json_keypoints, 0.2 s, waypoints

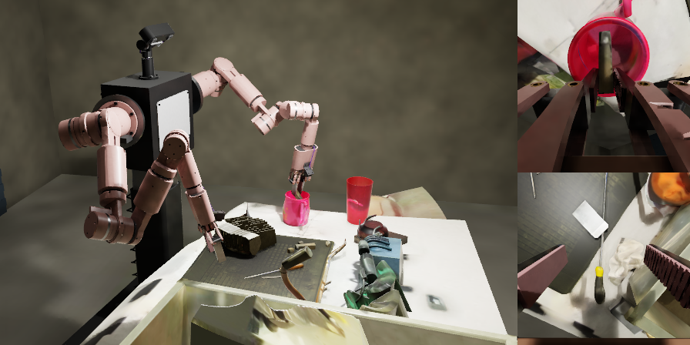R 391 -432 174, 29 3 -96, 64 -75 17, 81. L 416 224 118, -21 16 -97, -60 -80 0, 17. Camera 940 -1614 885, -32 88 -34, 94 34 0
{"right": {"points": [355.2, -436.0, 289.0, 358.4, -393.9, 165.7, 422.8, -470.3, 183.0]}, "left": {"points": [441.0, 205.4, 234.0, 405.2, 209.3, 118.0, 427.5, 239.0, 118.1]}}

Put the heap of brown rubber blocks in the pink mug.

{"right": {"points": [355.2, -435.9, 289.0, 358.4, -393.9, 165.7, 422.8, -470.2, 183.1]}, "left": {"points": [440.0, 203.8, 206.1, 409.4, 214.9, 90.2, 421.5, 230.8, 90.2]}}
